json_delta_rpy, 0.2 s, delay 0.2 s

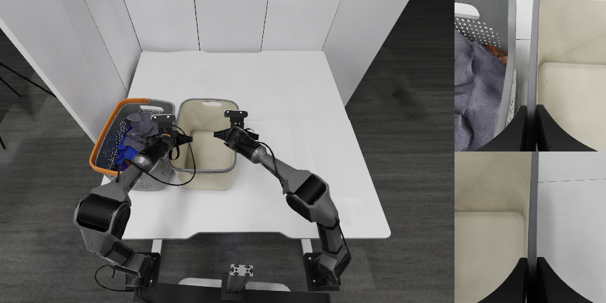R 461 -16 200, 65 -4 -76, -7 -100 -1, 6. L 451 226 205, 72 -3 -69, -1 -100 3, 6. Camera -107 22 953, 54 0 -84, 0 -100 0

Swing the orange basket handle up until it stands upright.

{"right": {"position": {"x": -1.1, "y": -0.4, "z": -1.1}, "rotation": {"roll": -0.4, "pitch": 0.1, "yaw": 0.0}, "grip": 0.38}, "left": {"position": {"x": -1.5, "y": 0.5, "z": -1.1}, "rotation": {"roll": -0.1, "pitch": 0.5, "yaw": 0.4}, "grip": 0.38}}
